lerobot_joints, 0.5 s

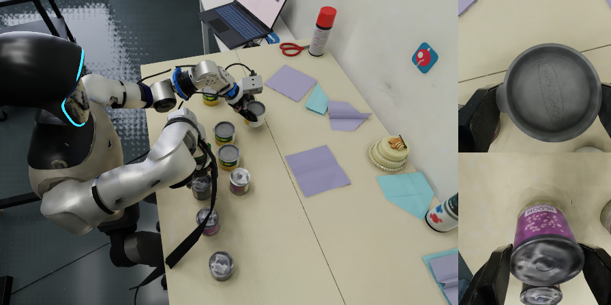R joints -117 -15 103 5 90 72 20, 226 -17 68, -1 -17 -99, 100 4 -1, 57. L joints -57 28 2 22 -8 77 -20, 421 202 78, 65 -9 -76, -15 -99 -1, 69. Camera 238 -364 724, 10 55 -83, 98 -18 0
{"right_j1.pos": -116.7, "right_j2.pos": -14.9, "right_j3.pos": 102.8, "right_j4.pos": 4.8, "right_j5.pos": 89.7, "right_j6.pos": 72.4, "right_j7.pos": 19.7, "right_grip.pos": 71, "left_j1.pos": -57.2, "left_j2.pos": 28.1, "left_j3.pos": 2.3, "left_j4.pos": 22.3, "left_j5.pos": -8.2, "left_j6.pos": 77.4, "left_j7.pos": -19.7, "left_grip.pos": 86}

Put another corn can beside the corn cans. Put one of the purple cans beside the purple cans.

{"right_j1.pos": -119.9, "right_j2.pos": -17.5, "right_j3.pos": 106.0, "right_j4.pos": 0.7, "right_j5.pos": 78.6, "right_j6.pos": 66.8, "right_j7.pos": 30.5, "right_grip.pos": 20, "left_j1.pos": -59.7, "left_j2.pos": 27.8, "left_j3.pos": 7.5, "left_j4.pos": 16.7, "left_j5.pos": -8.1, "left_j6.pos": 87.4, "left_j7.pos": -14.7, "left_grip.pos": 35}
